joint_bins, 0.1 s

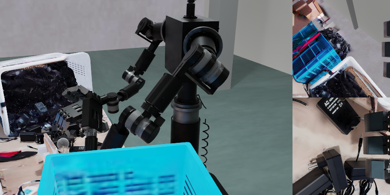R joints 120 -75 -128 -57 110 -12 -99, 561 -65 106, -1 -17 -99, -99 12 -1, 38, tips -111 -64 132, -105 -107 132, -81 -126 132, -58 -145 125. L joints -128 -57 -147 -28 -57 -129 31, 548 171 330, 77 -54 -34, 27 -19 94, 80, tips -112 53 139, -133 143 138, -108 163 138, -83 182 130. Torso joints 59. Base. Camera 517 1533 887, -19 -92 -34, -98 20 0

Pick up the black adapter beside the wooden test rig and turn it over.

129 128 126 129 126 128 132 83 128 128 128 128 128 128 128 128 128 128 128 128 127 129 129 125 129 129 130 177 128 128 128 128 128 128 128 128 128 128 128 128 128 128 128 128
